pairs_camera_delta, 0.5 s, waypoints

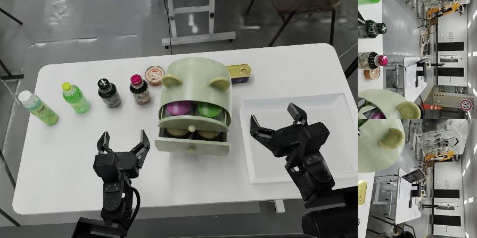R 233 -25 718, -28 -79 55, 95 -29 8, 97. L -143 36 740, -2 -82 58, 100 -6 -4, 89. Camera 909, -6 -43 -90

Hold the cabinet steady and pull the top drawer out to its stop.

R: position x=-33 y=-41 z=-10 rotation rx=-12.6 ry=+2.1 rz=-30.0 grip=-26 | L: position x=+130 y=+22 z=-41 rotation rx=-22.8 ry=+2.6 rz=+7.3 grip=-42
